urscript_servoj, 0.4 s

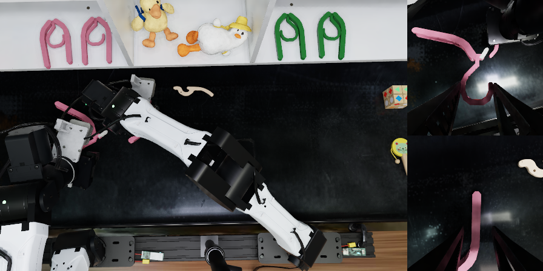R joints 55 141 116 -57 18 61, 338 130 24, 31 -7 -95, -15 -99 3, 40. L joints 7 49 43 -55 12 20, 214 237 151, 48 -15 -86, -29 -96 0, 46. Camera 67 -9 891, 24 -2 -97, -2 -100 1
servoj([0.9553, 2.4547, 2.0268, -1.0020, 0.3074, 1.0638]) # right
rq_move(145) # right
servoj([0.1136, 0.8552, 0.7469, -0.9617, 0.2030, 0.3537]) # left
rq_move(127) # left

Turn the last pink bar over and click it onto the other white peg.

servoj([0.9534, 2.4718, 2.0361, -0.9798, 0.3066, 1.0643]) # right
rq_move(144) # right
rq_move(255) # left
